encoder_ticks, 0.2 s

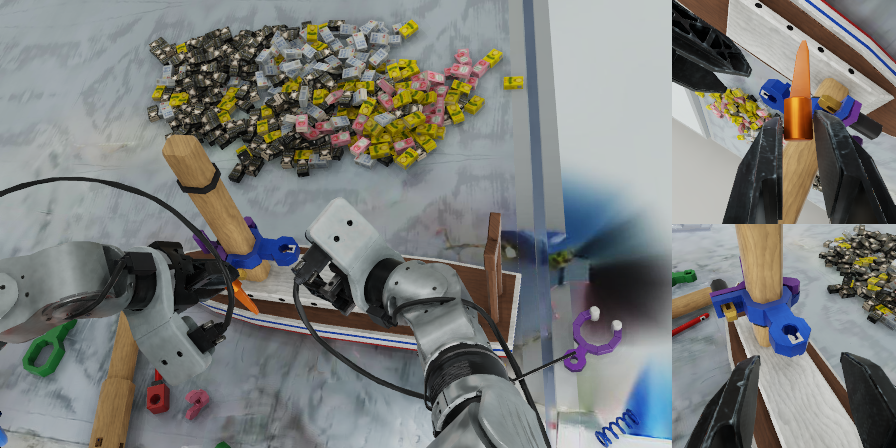R joints -39 -14 35 51 23 -16 36, 354 7 124, 48 81 -33, 86 -51 0, 43. L joints -40 55 -44 -16 52 -16 -56, 302 81 162, 47 -32 -82, -24 86 -46, 15. Camera 0 -198 717, 53 25 -81, 14 -97 -21
1602,1887,2447,2627,2309,1870,2453,43,1597,2672,1542,1870,2635,1863,1415,15

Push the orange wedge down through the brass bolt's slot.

1602,1887,2447,2627,2310,1870,2453,44,1552,2670,1509,1857,2728,1837,1389,0
